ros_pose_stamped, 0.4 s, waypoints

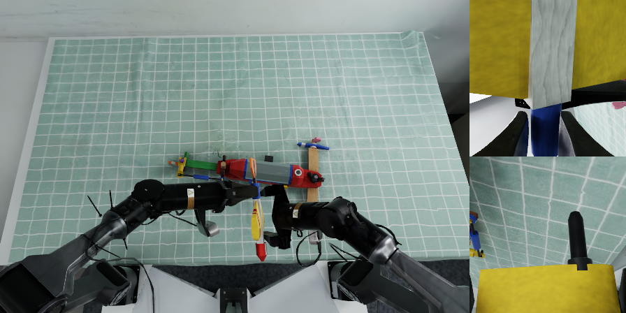R 146 -70 155, 18 57 -80, -96 -8 -27, 87. L 185 -41 232, 14 -95 -28, 24 30 -92, 17. Camera 6 0 928, 36 -1 -93, -2 -100 0
right_pose: {position: {x: 0.1464, y: -0.0702, z: 0.1552}, orientation: {x: -0.724, y: 0.614, z: 0.123, w: 0.291}}
right_gripper: {position: 0.0872}
left_pose: {position: {x: 0.1851, y: -0.0414, z: 0.2321}, orientation: {x: 0.054, y: 0.797, z: -0.588, w: 0.128}}
left_gripper: {position: 0.0173}

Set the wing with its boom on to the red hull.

right_pose: {position: {x: 0.1459, y: -0.0696, z: 0.1547}, orientation: {x: -0.723, y: 0.614, z: 0.125, w: 0.291}}
right_gripper: {position: 0.0646}
left_pose: {position: {x: 0.1852, y: -0.0413, z: 0.2320}, orientation: {x: 0.054, y: 0.797, z: -0.588, w: 0.128}}
left_gripper: {position: 0.0023}
